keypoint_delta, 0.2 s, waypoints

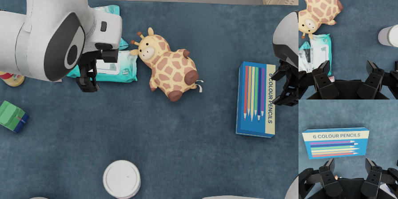R 324 852 309, -24 96 -12, -11 -15 -98, 62. L -122 767 321, 10 99 -7, -7 -6 -100, 73. Camera 1027, 0 95 31, 100 0 0

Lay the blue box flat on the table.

R567572522481496478480486493 L582537519514493491512503481
